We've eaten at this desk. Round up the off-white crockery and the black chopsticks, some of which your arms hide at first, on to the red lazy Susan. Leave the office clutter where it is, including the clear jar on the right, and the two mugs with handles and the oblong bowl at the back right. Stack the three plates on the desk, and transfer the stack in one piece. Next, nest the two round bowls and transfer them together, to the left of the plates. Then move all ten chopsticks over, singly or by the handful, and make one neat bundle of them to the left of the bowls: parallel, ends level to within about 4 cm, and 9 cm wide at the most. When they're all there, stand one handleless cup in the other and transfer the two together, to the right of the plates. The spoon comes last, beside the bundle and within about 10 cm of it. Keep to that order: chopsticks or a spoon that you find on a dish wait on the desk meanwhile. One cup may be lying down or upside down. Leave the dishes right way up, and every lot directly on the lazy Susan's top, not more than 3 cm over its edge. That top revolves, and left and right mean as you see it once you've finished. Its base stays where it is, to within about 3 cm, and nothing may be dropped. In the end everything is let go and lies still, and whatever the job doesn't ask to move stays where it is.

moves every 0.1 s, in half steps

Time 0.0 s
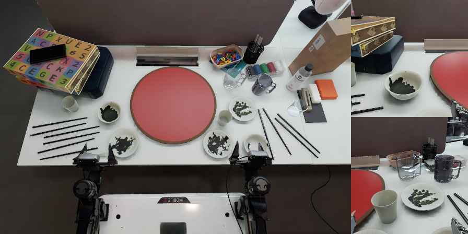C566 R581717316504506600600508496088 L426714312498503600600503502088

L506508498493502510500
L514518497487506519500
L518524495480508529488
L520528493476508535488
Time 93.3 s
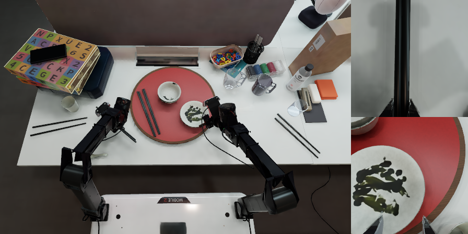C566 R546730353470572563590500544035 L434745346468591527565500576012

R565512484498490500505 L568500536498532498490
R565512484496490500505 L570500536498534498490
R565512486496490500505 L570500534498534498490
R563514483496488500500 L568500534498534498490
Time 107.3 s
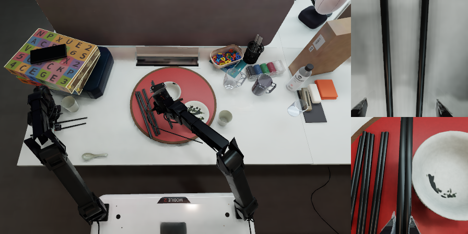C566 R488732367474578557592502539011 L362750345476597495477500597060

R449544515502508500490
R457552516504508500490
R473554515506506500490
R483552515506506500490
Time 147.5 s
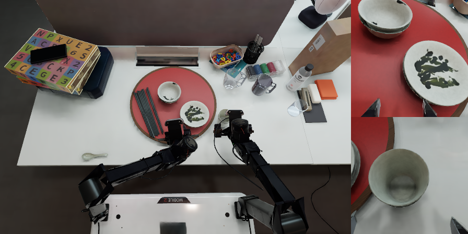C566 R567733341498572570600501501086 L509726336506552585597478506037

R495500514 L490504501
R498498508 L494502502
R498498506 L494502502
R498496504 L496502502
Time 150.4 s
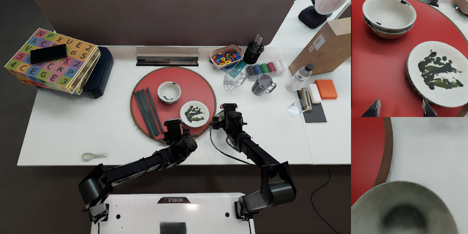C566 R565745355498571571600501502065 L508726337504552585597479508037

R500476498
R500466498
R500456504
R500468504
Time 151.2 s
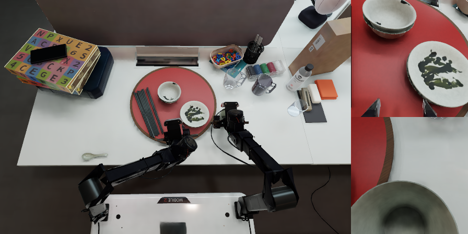C566 R565740354498572569600501502065 L508726337504552585597479508037

R500488506
R500490504
R500494504
R500496502
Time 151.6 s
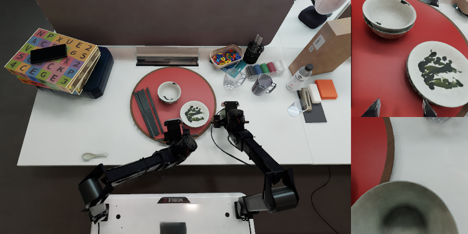C566 R565739354498571570600501502065 L508726337504552585597479508037

hold
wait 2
R493484514 L478506493498490498500
R484468527 L457510488494480496500
R476466541 L435516482490470495500
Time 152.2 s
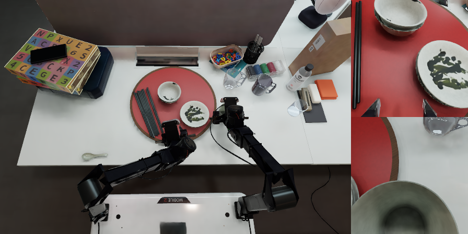C566 R563734359497570572600501503065 L503728335499554584596478516037

R471476544 L425514480490466493500
R469482546 L419518475488464493500
R469482548 L419518475488464493500
R471488548 L419518475488464493500
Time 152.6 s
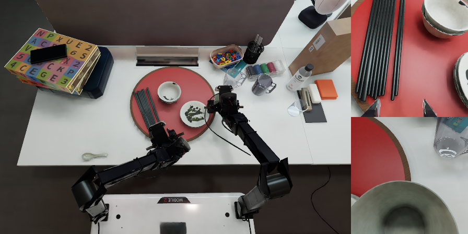C566 R557728369497570572600501503065 L489731331483561578589476538037

R471494548 L419518475490464495500
R474510543 L421518476490464495500
R478524539 L421518474488464495500
R489540523 L419516473488464493500
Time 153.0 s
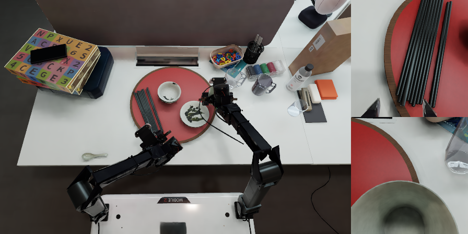C566 R552730378497571571600501503065 L475733328468566568577477559037

R495546510 L421520472486466493500
R500540506 L423520472486466493500
R500538502 L423522472486466493500
R500534500 L424520470486464493500
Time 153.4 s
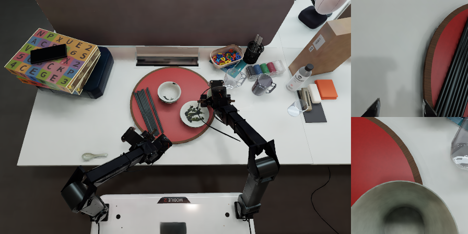C566 R551737378497571570600501503065 L461736324457572555561478576037

R500530502 L426520470486466493500
R500520502 L426520468486466493500
R502510500 L426522468486466493500
R502504498502502500519 L426522468484466495500
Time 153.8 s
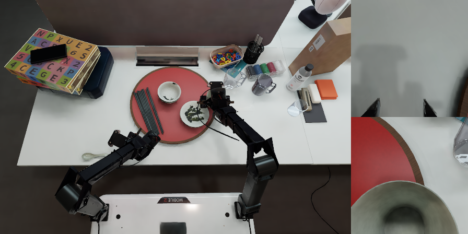C566 R551739379497571570600501503066 L447740319450577539541482589037

R502504498500502500519 L426520470484466495500
R502502498500502500516 L428518468484466493500
R500508494 L430518468486468493500
R500492492 L436518468486470495500
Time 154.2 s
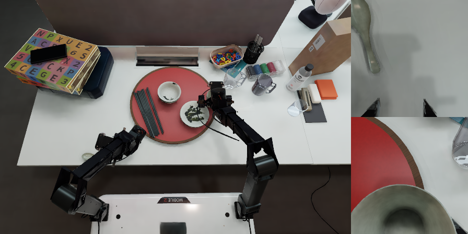C566 R551739379498570571600501502082 L433743315446581522519487597037

R501476490 L442516471486474495500
R503460490 L451514473488478495500
R501454490 L457514476488480495500
R503452488 L465512478490484495500
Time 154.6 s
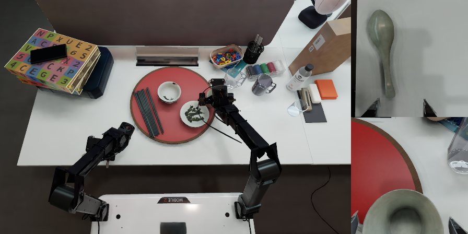C566 R551731378498570572600501502082 L424745312446584509503491600037

R503450486 L469510480490486497500
R505444478 L477510481490488497500
R506442472 L481508483492492498500
R505454474 L487506485492494498500
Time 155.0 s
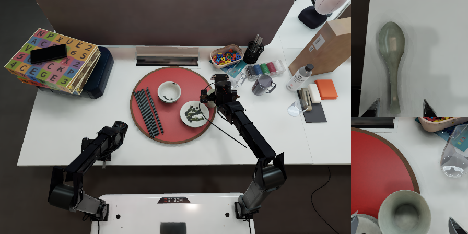C566 R552718375498569572600502502082 L420746311446584503495493600037

R505462476 L491506487494496498500
R505470478 L493506488494498498500
R503472482 L493506488494498498500
R503478484 L495504488494498498500
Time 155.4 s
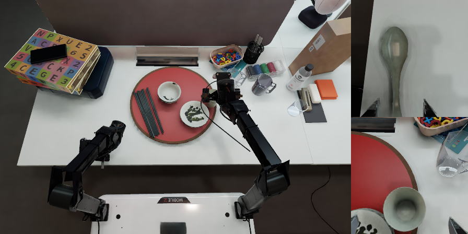C566 R552711372498570572600501502082 L418746310447585501493494600037

R503486486 L497504490494498498500
R502496492 L493504488494498498500
R502502496 L489506487492496498500
R500504496 L487506487492494498500
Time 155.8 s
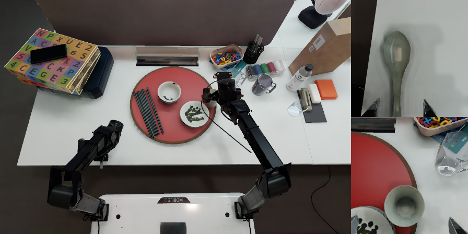C566 R553710371498570571600501502082 L416747310447585499490495599037

R500504498 L489506485492494498500
R500504498 L489506485492496498500
L491506485492496498500
L495504488494498498500
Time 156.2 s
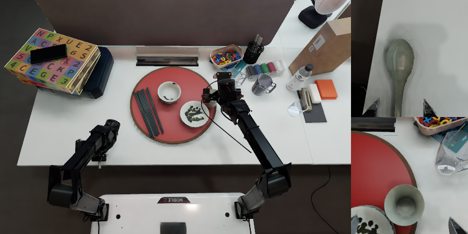C566 R553710371498570571600501502082 L414747309448585496486496599037

L499504490
L501504490
L503504490
L503502490
L503502490
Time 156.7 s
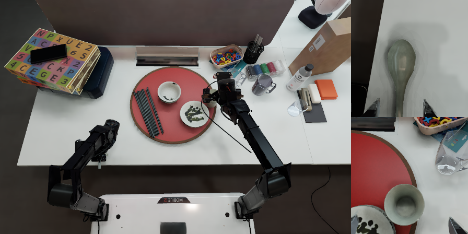C566 R553710371498570571600501502082 L414747309448586495486497599037

L500502492
L500500494
hold
hold
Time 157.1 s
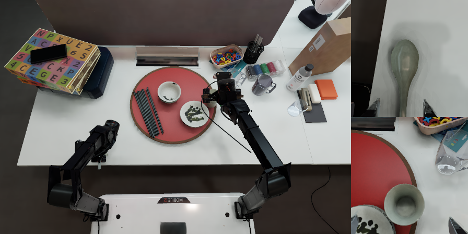C566 R553710371498571571600501502082 L414747308449586494486498599037

hold
hold
L500514500
L500530500500502502500
L500540502
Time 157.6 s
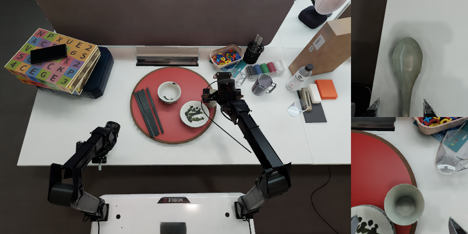C566 R553710371498571571600501502082 L414750307449586494487499599037

L498540506
L496532508
L496526506
L496514506
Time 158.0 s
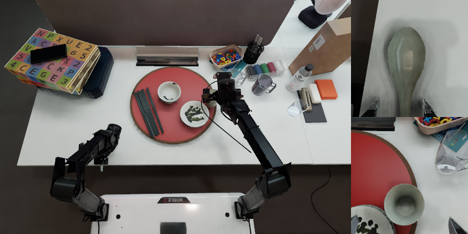C566 R553710371498571571600501502082 L414757307449586494487499599037

L496506504
L496502504500500500464
L496500504500500500464
L498502502500500500479
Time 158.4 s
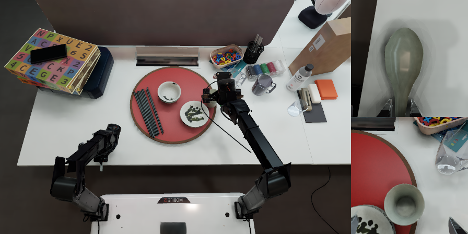C566 R553710371498571571600501502082 L413757307448585494488499599015

L500502502500500500486
L500502502502500500486
L500502502502500500486
L502486502
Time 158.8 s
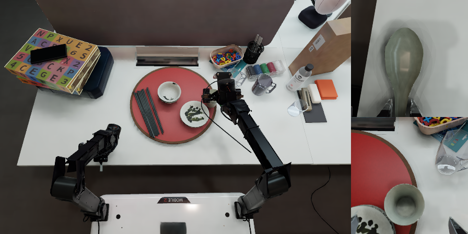C566 R553710371498571571600501502082 L413757308448585494488499599015

L502472500
L500460500
L498456496
L498472494
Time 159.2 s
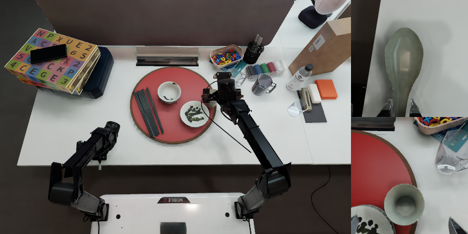C566 R553710371498571571600501502082 L414751308449586495488498599015

L498488494
L498496498
L498496498
L498496498
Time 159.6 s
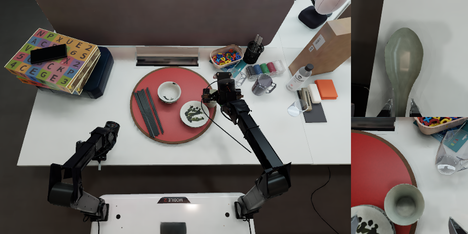C566 R553710371498571571600501502082 L414750308449586495488499599015

L498496500
hold
hold
hold
R509504480 L517496511500508502490
